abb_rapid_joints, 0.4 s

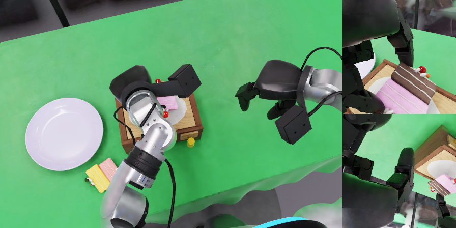R joints -36 -82 44 13 -4 -43 9, 262 -210 176, -1 12 -99, 59 80 9, 43, tips 13 54 133, 12 106 128, -32 41 64. L joints -53 4 -38 22 53 62 -28, 382 -7 148, 0 -23 -97, -100 5 -2, 60, tips 1 -50 124, 1 -120 133, -39 -44 57. Camera 72 59 771, 38 -13 -92, -34 -94 0
T_ROB_R: MoveAbsJ [-36.3,-81.8,43.9,12.6,-4.5,-43.3,9.3], vmax, fine, tool0;
T_ROB_R: g_MoveTo 43.4;
T_ROB_R: Set_thumb [13.0,53.7,132.7];
T_ROB_R: Set_index [11.9,105.9,127.8];
T_ROB_R: Set_middle [-31.8,41.4,64.1];
T_ROB_L: MoveAbsJ [-52.6,3.8,-38.0,21.6,53.3,62.2,-28.5], vmax, fine, tool0;
T_ROB_L: g_MoveTo 59.7;
T_ROB_L: Set_thumb [0.6,-49.7,124.4];
T_ROB_L: Set_index [0.5,-119.7,133.3];
T_ROB_L: Set_middle [-39.0,-43.6,56.9];

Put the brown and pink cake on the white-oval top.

T_ROB_R: g_MoveTo 50.0;
T_ROB_R: Set_thumb [13.1,54.1,132.7];
T_ROB_R: Set_index [11.9,105.7,127.7];
T_ROB_L: MoveAbsJ [-55.2,-0.2,-36.3,29.1,49.5,54.7,-24.1], vmax, fine, tool0;
T_ROB_L: g_MoveTo 41.8;
T_ROB_L: Set_index [0.4,-120.3,133.4];
